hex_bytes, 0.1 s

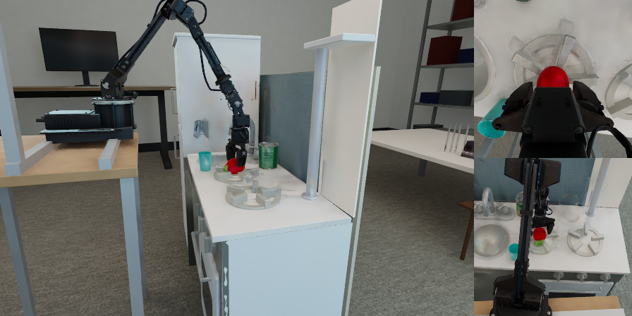R -4 221 776, -2 100 -1, 43 0 -90, 56. Camera 269, 0 27 96, 100 0 0

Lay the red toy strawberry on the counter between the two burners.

80D7FE820800800800000
